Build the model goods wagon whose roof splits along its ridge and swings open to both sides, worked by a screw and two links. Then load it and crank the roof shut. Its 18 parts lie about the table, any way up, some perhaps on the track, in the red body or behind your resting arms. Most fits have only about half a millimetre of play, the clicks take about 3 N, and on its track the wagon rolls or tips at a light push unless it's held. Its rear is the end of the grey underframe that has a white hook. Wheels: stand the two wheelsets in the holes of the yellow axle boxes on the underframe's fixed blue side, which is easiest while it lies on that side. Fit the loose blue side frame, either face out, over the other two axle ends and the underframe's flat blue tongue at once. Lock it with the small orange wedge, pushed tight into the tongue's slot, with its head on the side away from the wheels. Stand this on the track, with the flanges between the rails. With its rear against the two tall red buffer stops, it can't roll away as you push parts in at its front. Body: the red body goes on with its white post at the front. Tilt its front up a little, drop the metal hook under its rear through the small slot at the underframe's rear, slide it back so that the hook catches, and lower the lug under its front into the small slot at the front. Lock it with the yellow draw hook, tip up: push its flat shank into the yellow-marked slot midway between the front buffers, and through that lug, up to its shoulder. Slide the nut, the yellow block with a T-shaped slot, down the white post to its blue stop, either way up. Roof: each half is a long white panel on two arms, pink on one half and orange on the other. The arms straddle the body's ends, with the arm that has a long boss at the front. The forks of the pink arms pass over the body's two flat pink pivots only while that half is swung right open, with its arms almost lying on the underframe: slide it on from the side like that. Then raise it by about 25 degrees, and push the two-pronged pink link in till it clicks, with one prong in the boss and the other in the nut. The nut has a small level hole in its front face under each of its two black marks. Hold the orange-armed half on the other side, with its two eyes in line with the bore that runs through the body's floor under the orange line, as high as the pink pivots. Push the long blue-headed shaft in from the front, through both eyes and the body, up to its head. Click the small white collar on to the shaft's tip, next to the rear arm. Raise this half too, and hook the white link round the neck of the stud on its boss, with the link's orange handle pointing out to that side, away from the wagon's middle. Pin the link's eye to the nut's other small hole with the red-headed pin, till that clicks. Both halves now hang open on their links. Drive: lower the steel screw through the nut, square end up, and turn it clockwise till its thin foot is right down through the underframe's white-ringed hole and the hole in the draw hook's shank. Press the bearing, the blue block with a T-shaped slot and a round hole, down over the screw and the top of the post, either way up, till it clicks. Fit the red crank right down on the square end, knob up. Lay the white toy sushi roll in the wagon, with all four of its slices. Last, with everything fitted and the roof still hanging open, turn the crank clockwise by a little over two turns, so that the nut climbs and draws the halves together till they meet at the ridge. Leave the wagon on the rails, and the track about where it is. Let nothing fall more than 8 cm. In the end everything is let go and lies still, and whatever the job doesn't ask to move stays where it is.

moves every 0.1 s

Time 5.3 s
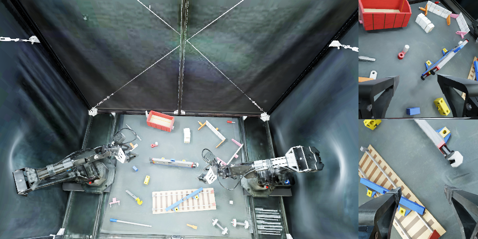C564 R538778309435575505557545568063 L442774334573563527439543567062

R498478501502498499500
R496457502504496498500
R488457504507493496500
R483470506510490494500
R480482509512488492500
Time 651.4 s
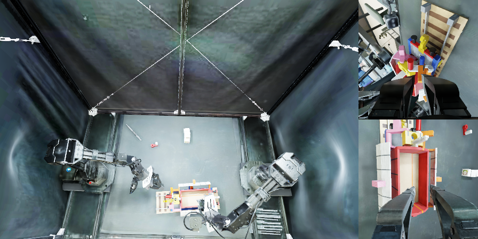C564 R526748264459584537490456589021 L485773284565559452510431428009

R528509501495496502500 L492503490500500500491
R533514504493497502500 L491503490500500500491
R540513504490495504500 L489504488
R527513502494496501500 L492502491
R527517503494496501500 L493505490
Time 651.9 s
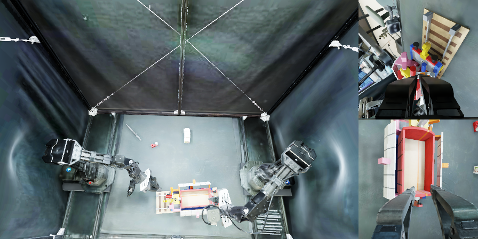C564 R542748267451584522487468594021 L482774280565559452510431428000

R531521506492497501500 L493507490500501501500
R536522506489496502500 L491509487
R536526507489497502500 L494508488
R536531508489497501500 L495507489
R534532508489497501500 L497507491
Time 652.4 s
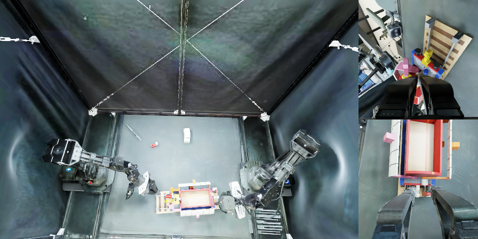C564 R557754272444583503485487598021 L480776277565559452510431428000

R531537509490499499500 L497507490
R528542509491501498500 L498507491
R527544509492501497500 L497506491
R518533506497500496500 L497506493
R514536506499501494540 L497505495
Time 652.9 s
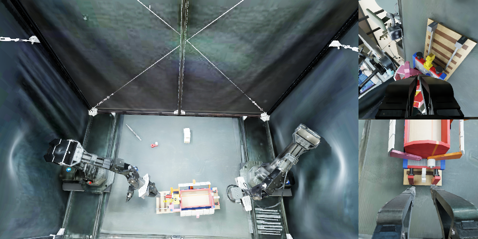C564 R567765276443581490486503599028 L480777274565559452510431428000

R513543508500504491540 L497504497
R515549510500505490527 L497503497
R511550510502505490508 L499500498
R507548508503503491500 L499498498500501500500
R505538507504502493500 L500497499
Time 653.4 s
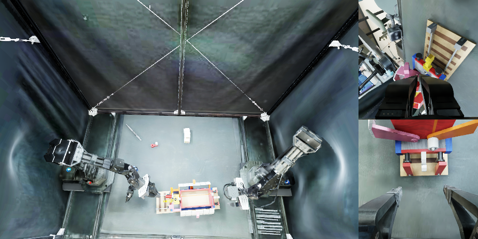C564 R570779278448585489492508599061 L480778274564560452510431428000

R503532506504501495500 L501497499
R502530505504500495500 L501497499
R502529505504499495500 L501496499
R504524507505500496500 L501496499
R505521507505500496500 L501496499
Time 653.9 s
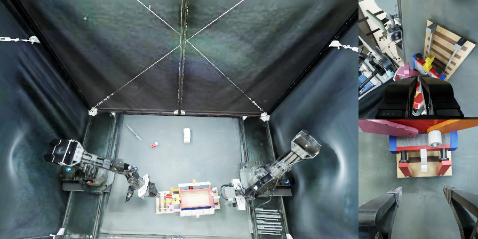C564 R568787278449585490494508599061 L480778274564560452510431428000

R505521506504499496500 L501497499
R505522505504499495500 L501496499
R505522506504500495500 L501497499
R506522508505500495500 L502497499
R506521508504500496500 L501496498
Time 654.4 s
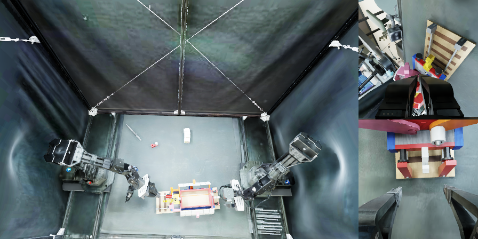C564 R568791278449585489493508599061 L480778274564560452510431428000

R506518507504500496500 L501496498
R506515507504500496500 L501496498
R507514508505500495500 L501497499
R507513508505500495500 L502496499
R507513507504500495500 L501497499
